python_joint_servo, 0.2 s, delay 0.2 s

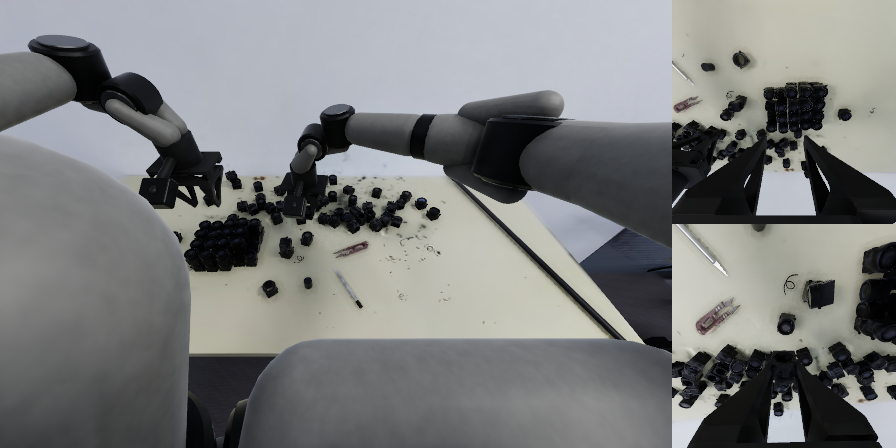R joints -70 -3 -67 -60 -24 -29 -79, 507 133 99, 0 0 -100, 14 99 0, 25. L joints -60 74 -44 -94 -16 -82 -78, 422 319 204, 0 0 -100, 0 100 0, 44. Torso joints 520. Base. Camera 64 62 510, 69 0 -72, 0 -100 0
right.servo_j([-1.219, -0.051, -1.171, -1.048, -0.428, -0.498, -1.384])
right.gripper.move(0.025)
left.servo_j([-1.041, 1.292, -0.764, -1.642, -0.287, -1.431, -1.361])
left.gripper.move(0.044)
torso.move(0.520)
base.move(0.000, 0.000, 0.000)

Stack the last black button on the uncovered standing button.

right.servo_j([-1.225, -0.072, -1.211, -1.020, -0.417, -0.497, -1.351])
right.gripper.move(0.022)
